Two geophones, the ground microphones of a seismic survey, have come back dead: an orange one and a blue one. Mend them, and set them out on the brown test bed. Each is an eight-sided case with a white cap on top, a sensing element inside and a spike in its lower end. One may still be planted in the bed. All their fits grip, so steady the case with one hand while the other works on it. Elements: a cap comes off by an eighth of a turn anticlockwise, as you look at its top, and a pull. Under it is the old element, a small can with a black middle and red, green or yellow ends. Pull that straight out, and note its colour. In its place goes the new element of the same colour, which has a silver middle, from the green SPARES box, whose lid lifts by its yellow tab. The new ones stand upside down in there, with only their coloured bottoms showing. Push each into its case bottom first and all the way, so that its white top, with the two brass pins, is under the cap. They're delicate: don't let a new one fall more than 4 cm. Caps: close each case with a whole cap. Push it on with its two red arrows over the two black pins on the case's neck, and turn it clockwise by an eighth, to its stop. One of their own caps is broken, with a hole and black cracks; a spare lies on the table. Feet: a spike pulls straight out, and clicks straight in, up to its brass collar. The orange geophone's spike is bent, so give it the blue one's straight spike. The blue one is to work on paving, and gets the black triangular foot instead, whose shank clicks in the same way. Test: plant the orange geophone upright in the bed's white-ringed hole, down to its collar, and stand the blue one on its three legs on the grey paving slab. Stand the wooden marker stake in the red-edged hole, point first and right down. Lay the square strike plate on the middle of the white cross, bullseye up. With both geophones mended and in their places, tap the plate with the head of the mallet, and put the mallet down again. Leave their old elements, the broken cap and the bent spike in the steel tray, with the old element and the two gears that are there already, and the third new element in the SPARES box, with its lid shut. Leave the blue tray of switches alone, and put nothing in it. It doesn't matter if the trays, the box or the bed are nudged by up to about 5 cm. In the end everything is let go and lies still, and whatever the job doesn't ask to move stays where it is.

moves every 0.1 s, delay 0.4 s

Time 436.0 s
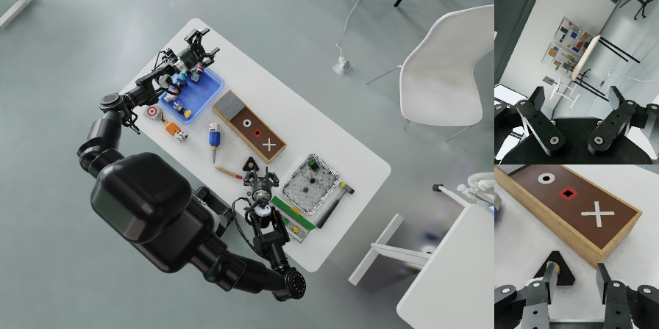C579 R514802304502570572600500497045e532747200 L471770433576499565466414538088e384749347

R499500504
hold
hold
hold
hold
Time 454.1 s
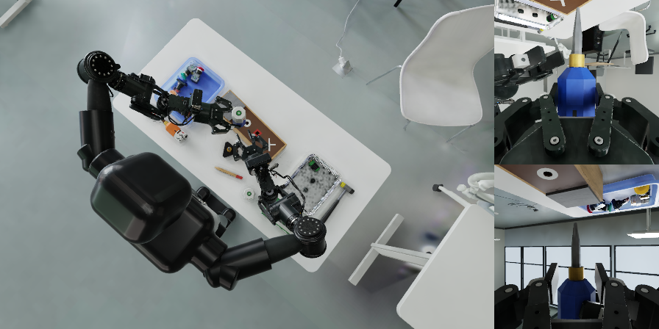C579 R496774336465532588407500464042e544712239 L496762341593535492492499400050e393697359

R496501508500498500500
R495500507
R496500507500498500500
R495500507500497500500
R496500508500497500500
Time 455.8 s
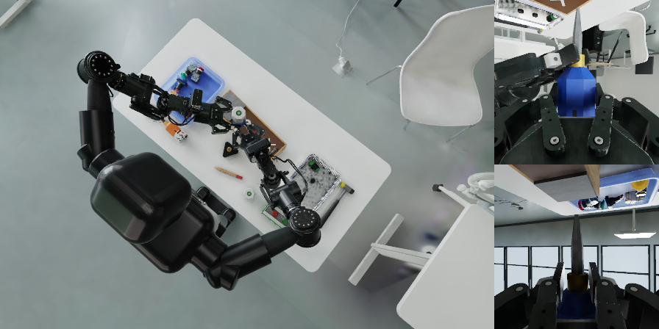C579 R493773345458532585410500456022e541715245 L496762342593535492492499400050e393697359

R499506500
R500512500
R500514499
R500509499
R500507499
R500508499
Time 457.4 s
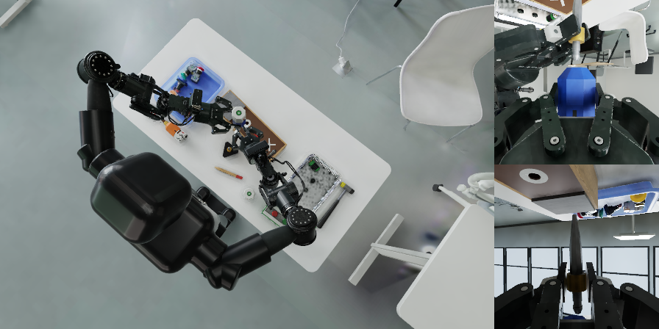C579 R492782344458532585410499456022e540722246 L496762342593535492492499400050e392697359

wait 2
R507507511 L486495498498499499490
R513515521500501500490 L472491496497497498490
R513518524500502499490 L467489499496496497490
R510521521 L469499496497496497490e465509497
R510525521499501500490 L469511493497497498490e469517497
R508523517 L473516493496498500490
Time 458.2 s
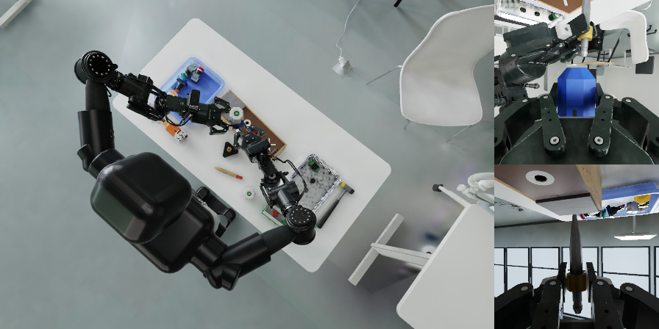C579 R496785350459532586410500457022e538726249 L489760340594533493494497400050e386698358

R501512508 L487523494
R498503502 L498532492500501501490
L501537488501503502490e508532505
L503536488501503502490e505535503
L503538489500502502490
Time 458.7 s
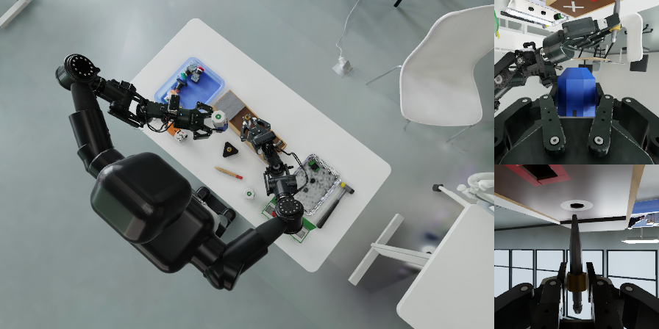C579 R500794357461533586409500458022e532733254 L478763337596529495497494400050e377703358

L504537489500503502490
L505536488501503502490
L505536488501503502490e504534496
Re501504496 L505533488501503502490e499534493
Re501504496 L501523494
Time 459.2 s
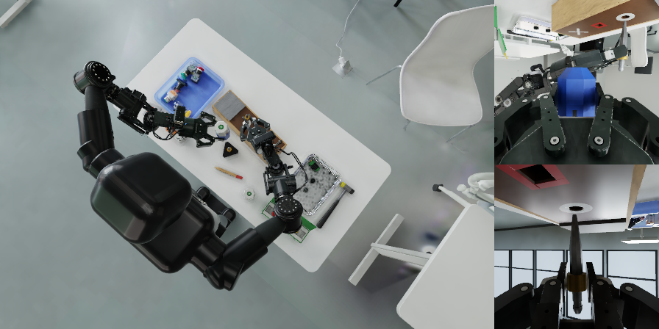C579 R500794357460533586409500458022e532733254 L480781332595531491492497400050e382716359

R502502499 L500518495500501501490
R502501499 L501517496
L501517496e496518493
L501514495500502501490e493517493
L499513497
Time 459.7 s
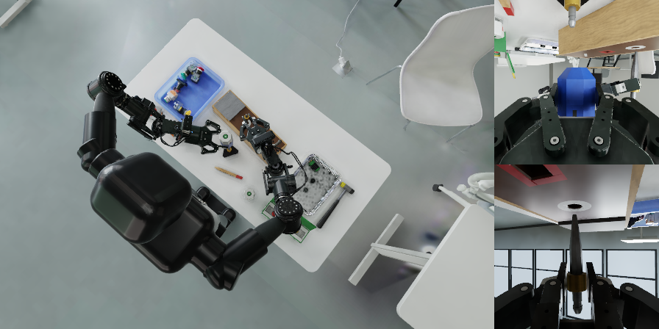C579 R500794357460533586409500458022e532734253 L482794329594533488488499401050e385728357

L499511498
L500509497
L501508497e495511494
L501508497e493512494
L499509498
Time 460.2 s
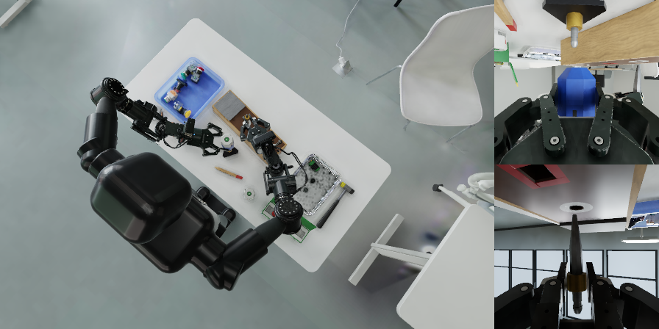C579 R500794357460533586409500458022e532734253 L483800328593534487487500401050e384735355

L498506498
L499502498
L500500499
hold
hold
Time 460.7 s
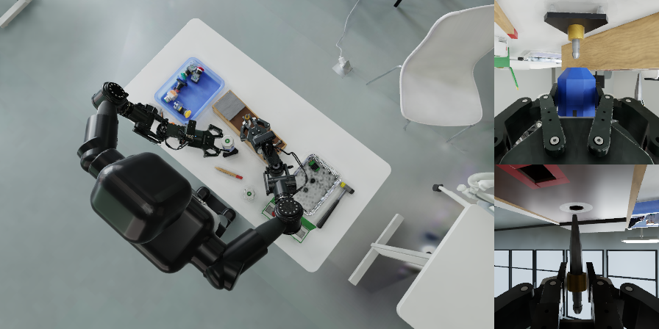C579 R500794357460533586409500458022e532735253 L483804327593534487486499401050e383738353

R500510500
R500519500500501499490
R498520500
R497516500
R499513500
R499512500
R499510500
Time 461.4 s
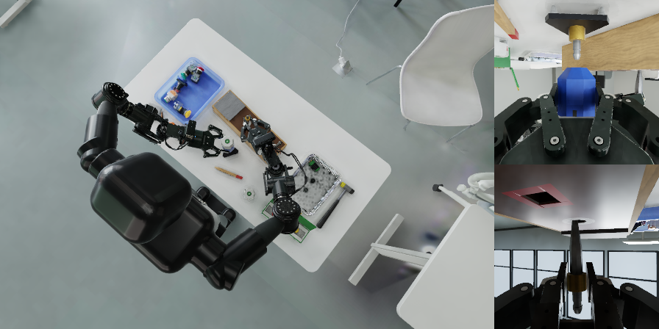C579 R500799357462533586409501459022e530738254 L483804327593534487486499401050e383738353

R499508500
R499508501
R500508501
R500507500
R500503500
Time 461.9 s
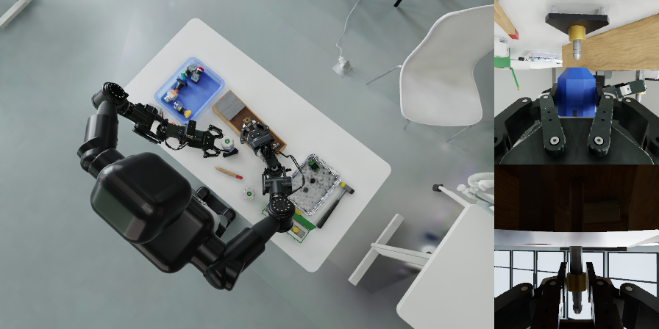C579 R500804357461533586409501459022e526742255 L483804327593534487486499401050e383738353

hold
hold
hold
L499503499
L498505497
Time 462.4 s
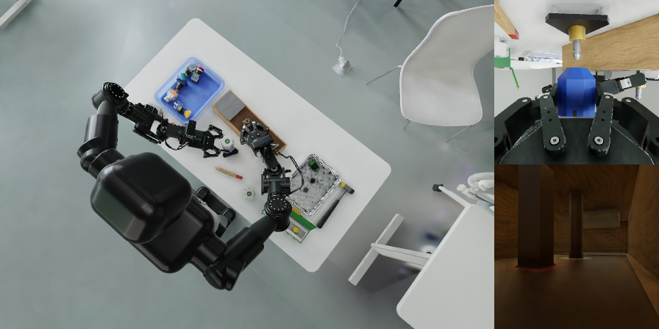C579 R500807357461533586409501459022e525744255 L483804327593534487486499401050e383738353

L498507498
L499508499
L500508500e494510493
L500507499e493511492
L498506500
L499503499
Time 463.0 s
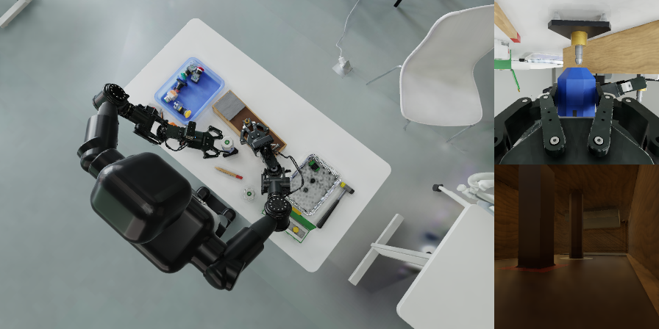C579 R500807357461533586409501459022e525744255 L483806327593534487487499401050e383740352

hold
hold
hold
hold
L500504500
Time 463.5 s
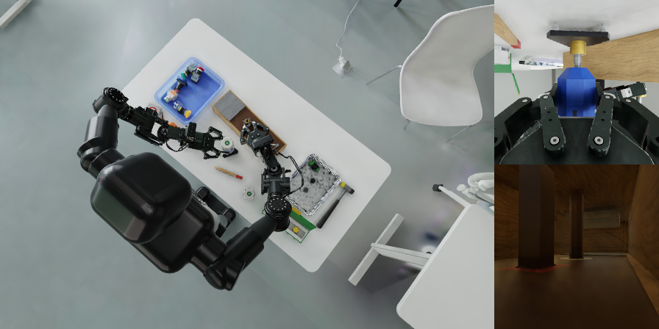C579 R500807357461533586409501459022e525744255 L483808326593534487486499401050e382743351

L500507500
L500507500
L500507499
L499507499e495510493
L499508499e494511491
L498508500
L498505499
hold
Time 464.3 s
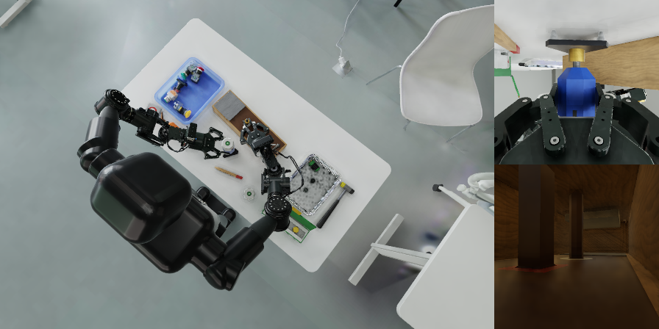C579 R500807357461533586409501459022e525744255 L483811326593534487486500401050e382745349

hold
hold
R500500501500500500540 L499490500
R500500501500500500540 L500479500
R503487491499500500538 L506466509
R507474483499500500518 L512460516
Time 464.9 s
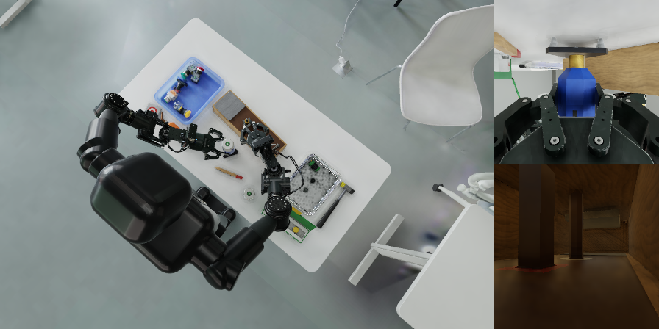C579 R500807357461533586409501459022e526743255 L483812326593534487486499401050e381746348

R517465479499499497505 L518455523
R521463478498498494500 L520454525501499498490
R524460479496498491500 L521452527
R525459480495497490500 L521452526
R524456482495498490500e517455475 L520450524501499499490
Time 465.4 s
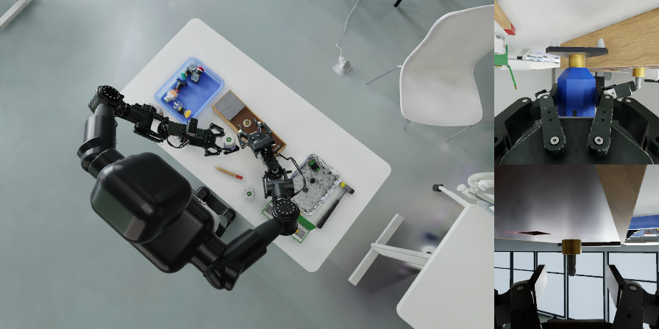C579 R501798352461534585409501458065e533735250 L486798330593535486486498401050e379738352

R522455482495498489500e513456474 L518449522501498499490
R514451484496500492500 L508447509502498499490
R508450485495502494500 L499446499502497499490
R498455488496503497500 L497466496e490488500
R493459492498504499500 L499486500e495499499
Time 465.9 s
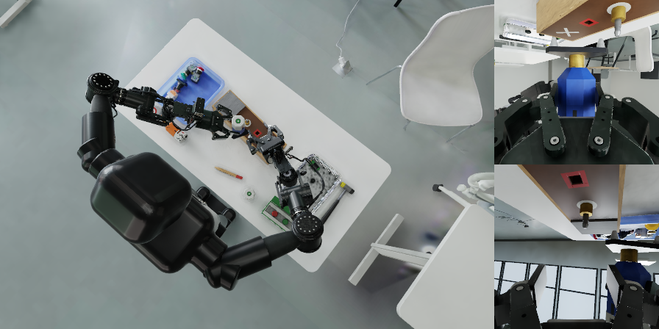C579 R512779341464549579412511453065e543713239 L496776342593535489489498401050e380727357

R491468493498504500500 L499499502
R488470494498506501500 L500498501
R483469494498508503500 L500498502
R483473495499506503500 L500498502
R484477496500507502500 L501498501
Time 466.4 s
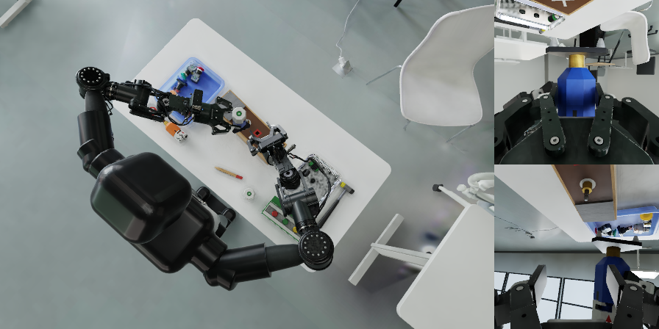C579 R510759335470557577410511458065e544697231 L496762341593535491491499400050e378721358

R485480497501509502500
R483482497501507502500
R489489498500504502500
R490492500502505501500e500502506
R490494501502508501500e499502510
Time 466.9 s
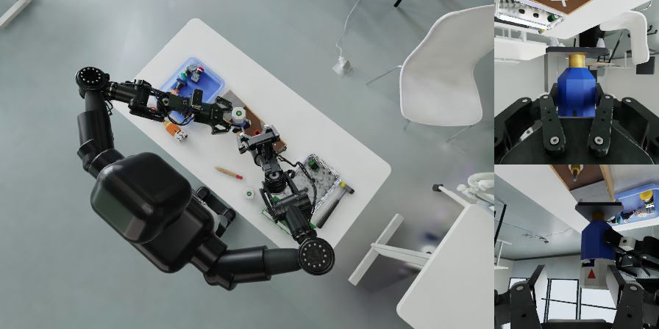C579 R503746333480557580404505473065e543691229 L496762341593535492491499400050e377721358

R486497499501507502500
R491497499501504501500
R492497500502504501500
R493498501502506501500
R489499500502506501500e489485516
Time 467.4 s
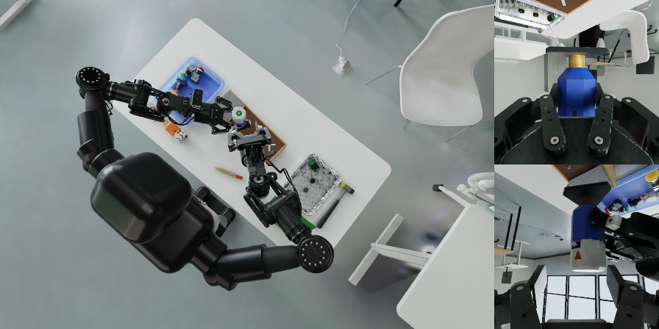C579 R498742332489555583401502486065e542690232 L496762341593535492491499400050e377721358

R490498500502506501500e486479517
R492498500502505500500
R495499501
R497500500
hold
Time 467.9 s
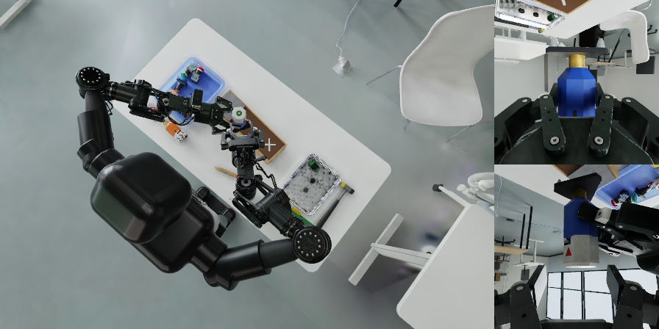C579 R495742332497551586400499497065e539687238 L496762341593535492491499400050e378721358

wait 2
R500505510
R500510517
R500511518
R499507510e489489510
R499506508e486484509
